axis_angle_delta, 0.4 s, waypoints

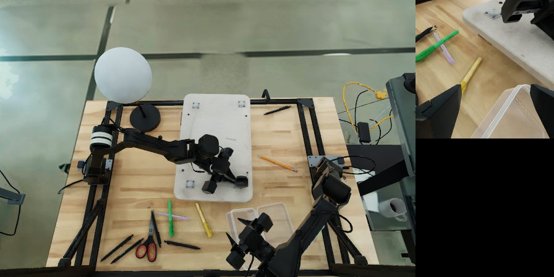R -221 -79 146, 60 61 -51, 73 -68 5, 57. L -45 -83 108, -38 -77 -51, 90 -43 -2, 12. Camera -315 0 1023, 44 1 -90, -1 -100 -1

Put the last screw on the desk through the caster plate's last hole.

right position: 0.0 0.0 0.0; gripper: 5.8
left position: 0.8 1.6 1.7; rotation: 0.68 -0.28 -0.68 2.8; gripper: 1.1
